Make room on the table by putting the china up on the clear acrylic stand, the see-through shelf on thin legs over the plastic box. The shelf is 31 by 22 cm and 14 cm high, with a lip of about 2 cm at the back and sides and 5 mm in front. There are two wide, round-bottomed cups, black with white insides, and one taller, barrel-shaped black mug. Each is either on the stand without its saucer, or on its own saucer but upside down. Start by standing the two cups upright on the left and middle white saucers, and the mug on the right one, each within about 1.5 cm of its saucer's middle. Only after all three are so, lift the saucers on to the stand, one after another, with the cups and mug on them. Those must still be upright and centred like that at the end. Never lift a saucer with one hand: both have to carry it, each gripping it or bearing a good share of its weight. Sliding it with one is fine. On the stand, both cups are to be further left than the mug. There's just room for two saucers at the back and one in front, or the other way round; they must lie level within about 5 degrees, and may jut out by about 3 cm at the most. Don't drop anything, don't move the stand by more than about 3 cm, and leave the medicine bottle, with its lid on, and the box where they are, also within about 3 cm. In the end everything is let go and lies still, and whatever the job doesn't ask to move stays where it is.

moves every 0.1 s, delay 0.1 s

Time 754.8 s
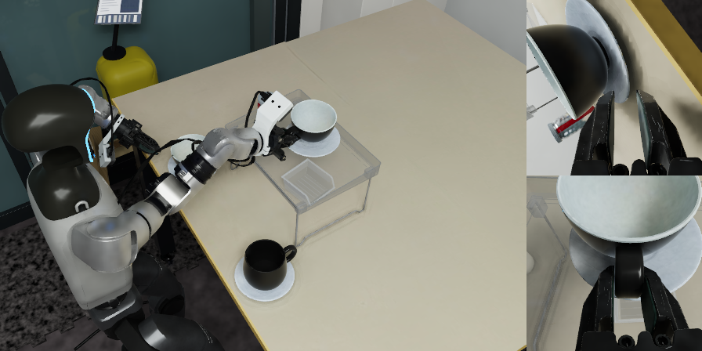C547 R518709483569540560566499425017e453699425 L434742501578560479447579530016e372704481

R500493500
R500493497499500499490
R501493494497500499490
R501493494497500498490
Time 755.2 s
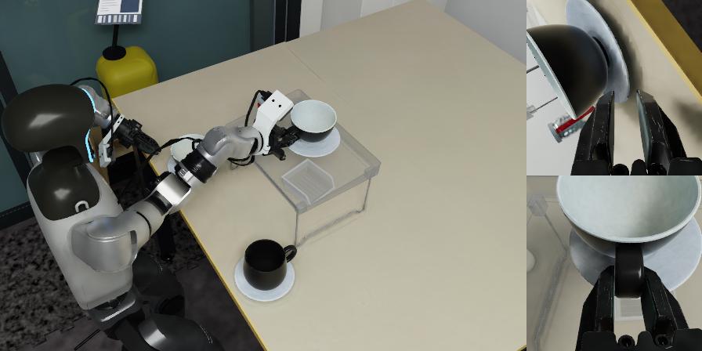C547 R518708483568542561567500426017e454698425 L434742501578560479447579530016e372704481

R502493493496501498490
R501493492496501497490
R501493493497501497490
R502493496498500497490
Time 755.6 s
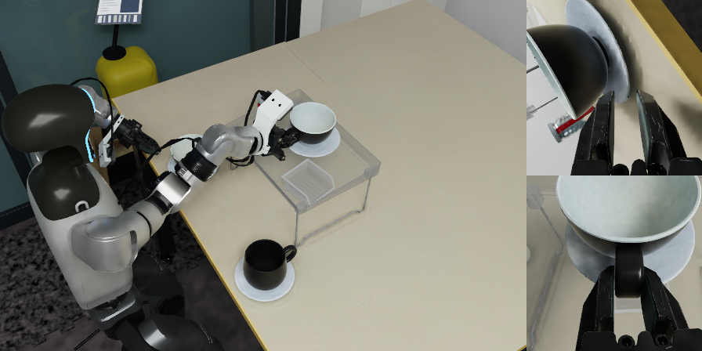C547 R518708480568544558566496425017e454698425 L434742501578560479447579530016e372704481

R502494499
R502495499
R501495500
R501494500
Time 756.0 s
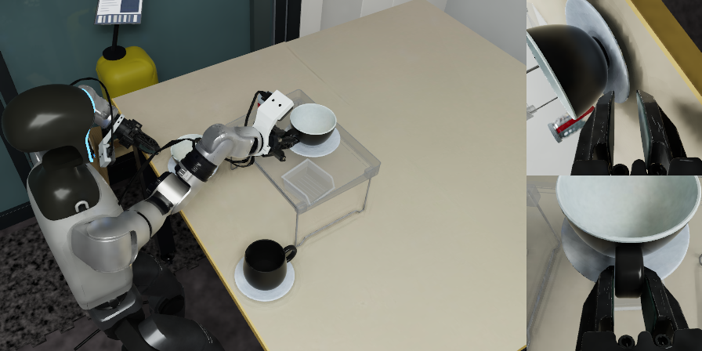C547 R518708480568545558567495426017e454698424 L434742501578560479447579530016e372704481

R502495500
R501496500
R501497500
hold
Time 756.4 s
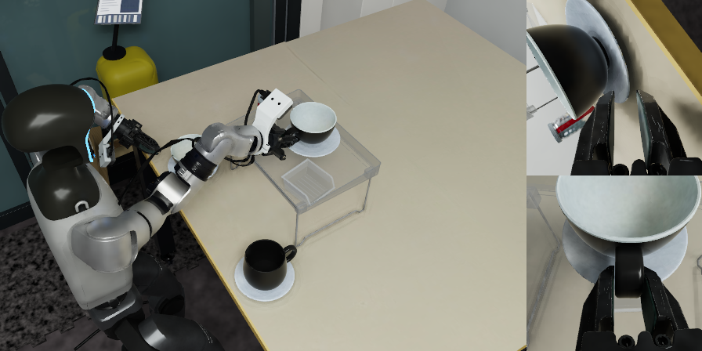C547 R518707480569544558567494426017e454698424 L434742501578560479447579530016e372704481

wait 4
R500503500
R500506499
R500507500
R499507500
R499505501
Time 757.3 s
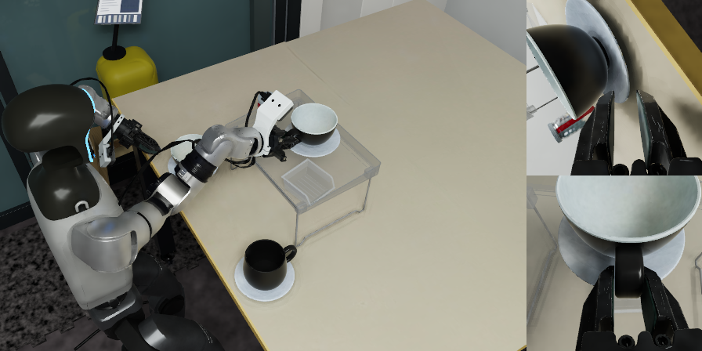C547 R519708479569543558566494425017e454699424 L434742501578560479447579530016e372704481

R499504501
R499503501500500501520
R498503501500500501520
R497505500500500502516
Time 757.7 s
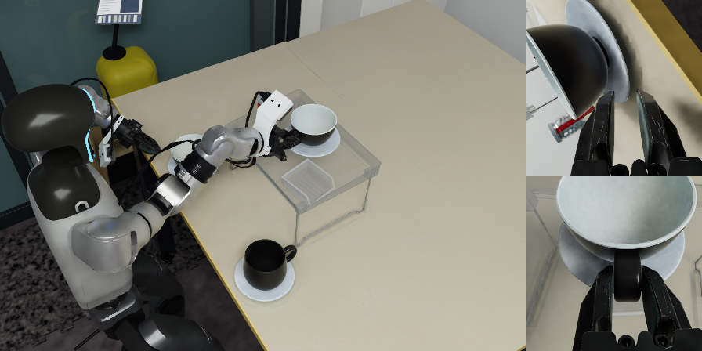C547 R519706480570541559566494425033e454699424 L434742501578560479447579530016e372704481

R497508499499500503500
R498508499499500503500
R499506499
R499505500
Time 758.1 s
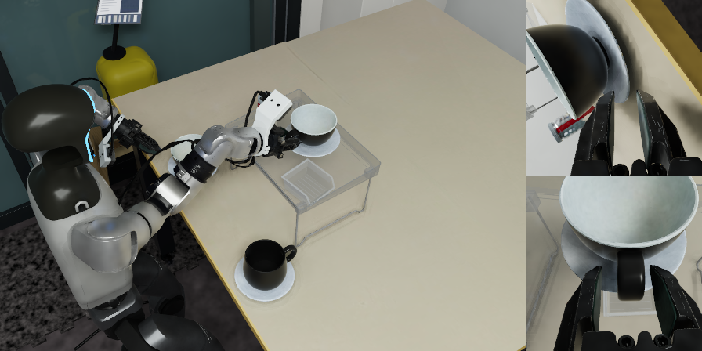C547 R518707480569542558566494425035e454700424 L434742501578560479447579530016e372704481

R494500495
R490495490
R482483483
R477474479
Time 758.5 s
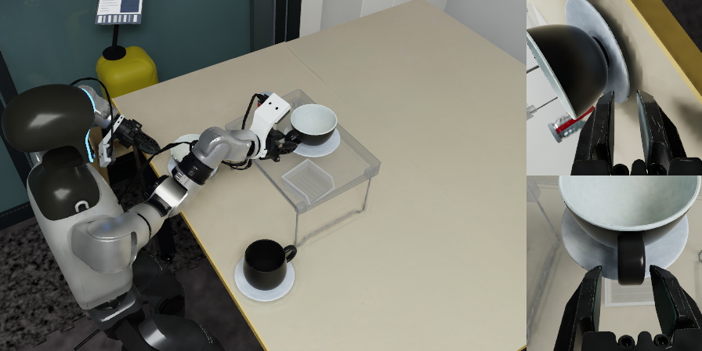C547 R515707477568544558566496425035e453701424 L434742501578560479447579530016e372704481

R482479486496496493500
R489489494492491489500
R495496500489488486500
R495497503488486485500
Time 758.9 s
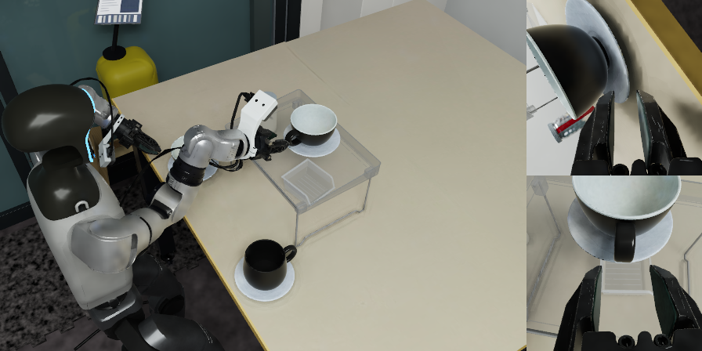C547 R511703473568541561571484431035e455704422 L434742501578560479447579530016e372704481

R495497504488486485494
R496498503488486485494e508507490
R496498503489486486494e506506491
R498497501489487485500
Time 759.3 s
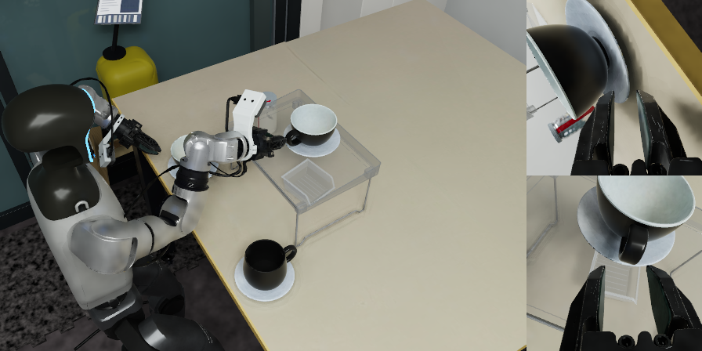C547 R508703475563540567578463449029e459706417 L434742501578560479447579530016e372704481

R499497500489487486500
R498497501489487486500
R497498502489487486495
R497499502489486486495
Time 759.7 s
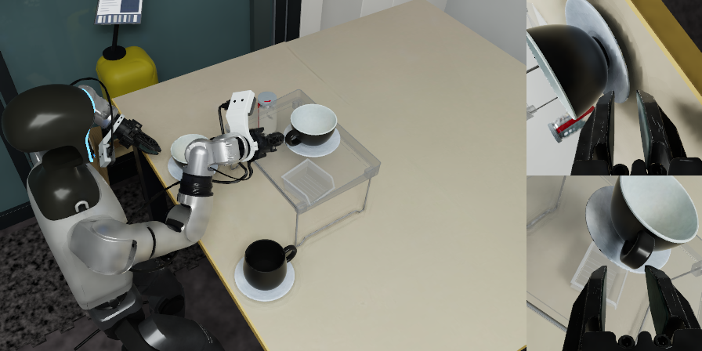C547 R507704475559539571576444468026e463708413 L434742501578560479447579530016e372704481

R498498501490486487495
R498498501490486487500
R497498501489486488500
R498498500489486487500
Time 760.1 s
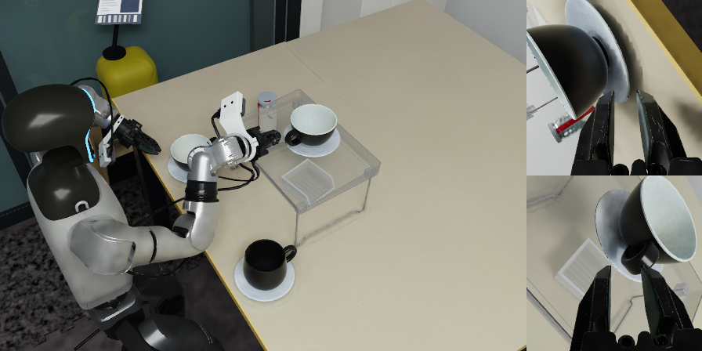C547 R505705475553541575569428490022e466708408 L434742501578560479447579530016e372704481

R498498499489486487495
R498496499489486487500
R493499497490486488495
R489501495491486488500
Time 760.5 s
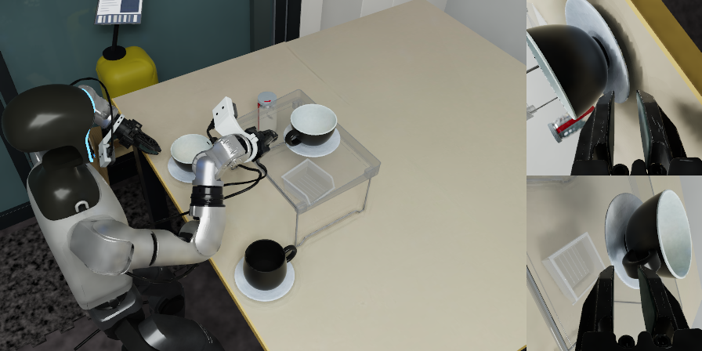C547 R503706474546545576556419514016e470708403 L434742501578560479447579530016e372704481

R479504493493483489500
R473507491493482490500
R468509490496482492500
R465509489498483493500
